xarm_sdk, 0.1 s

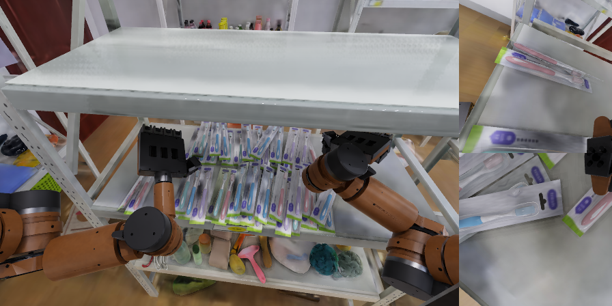R 628 -498 45, 7 -10 -99, 5 99 -10, 47, tips -94 -75 148, -101 -121 151, -77 -139 150, -37 -90 44, -18 -109 36. L 660 155 92, 40 28 -87, 65 59 48, 51, tips -97 74 149, -105 127 149, -80 144 148, -36 90 43, -18 109 35. Base. Head -6 42. Camera 94 -6 605, 74 -7 -67, -10 -99 -1
right.set_servo_cartesian([628.1, -498.0, 44.5, -174.3, 4.2, 177.7])
right.set_gripper_position(264)
right.move_thumb(-93.9, -74.8, 148.0)
right.move_index(-100.7, -120.8, 150.8)
right.move_middle(-76.8, -139.3, 149.9)
right.move_ring(-36.7, -90.2, 43.9)
right.move_little(-18.3, -108.8, 36.3)
left.set_servo_cartesian([659.9, 154.5, 92.2, 151.1, 3.3, 130.6])
left.set_gripper_position(290)
left.move_thumb(-97.4, 73.8, 149.3)
left.move_index(-105.2, 126.6, 149.4)
left.move_middle(-80.4, 143.9, 148.0)
left.move_ring(-36.4, 90.2, 43.1)
left.move_little(-18.1, 109.0, 35.2)
base.move(0.0, 0.0, 0.0)
head.move(-5.9, 41.8)

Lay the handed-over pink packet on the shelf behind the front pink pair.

right.set_servo_cartesian([623.9, -498.9, 42.7, -175.2, 4.7, 178.3])
right.set_gripper_position(259)
right.move_thumb(-93.8, -74.9, 147.9)
right.move_index(-101.0, -121.3, 151.0)
right.move_middle(-77.0, -139.5, 150.0)
right.move_ring(-37.1, -90.4, 43.3)
right.move_little(-18.5, -108.9, 35.8)
left.set_servo_cartesian([660.0, 154.4, 92.1, 151.1, 3.3, 130.7])
left.set_gripper_position(285)
left.move_index(-105.6, 127.2, 149.5)
left.move_ring(-36.5, 90.2, 43.0)
left.move_little(-18.6, 109.3, 34.5)
base.move(0.0, 0.0, 0.1)
